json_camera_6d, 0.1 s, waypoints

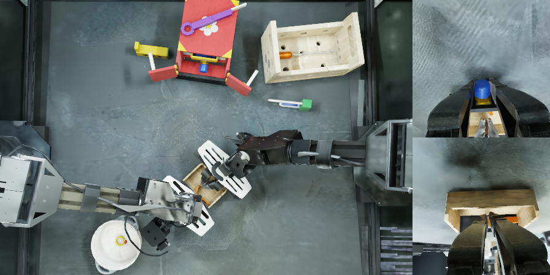R -1 112 921, -42 40 81, 67 74 -3, 0. L -43 156 925, -4 10 99, -69 -72 4, 17. Camera 952, 2 -7 -100
{"right": {"position": [-0.001, 0.112, 0.921], "rotation": [0.616, -0.534, 0.580, 0.668, 0.744, -0.025], "gripper": 0.000}, "left": {"position": [-0.043, 0.156, 0.925], "rotation": [-0.720, 0.686, -0.101, -0.692, -0.720, 0.044], "gripper": 0.017}}

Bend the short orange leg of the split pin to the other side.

{"right": {"position": [-0.008, 0.117, 0.929], "rotation": [0.613, -0.542, 0.575, 0.682, 0.731, -0.037], "gripper": 0.000}, "left": {"position": [-0.043, 0.155, 0.925], "rotation": [-0.725, 0.682, -0.096, -0.687, -0.725, 0.039], "gripper": 0.000}}
